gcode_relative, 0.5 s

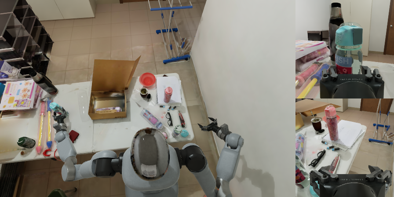R 297 -448 194, 72 33 -61, 42 -91 -1, 102. L 536 762 119, 93 33 -17, 34 -94 0, 64. Camera -85 7 1404, 45 -3 -89, -8 -100 -1

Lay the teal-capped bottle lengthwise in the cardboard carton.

T2 G91 G1 X-2.6 Y-15.8 Z22.6 A4.6 B2.7 C-3.4 S23.4
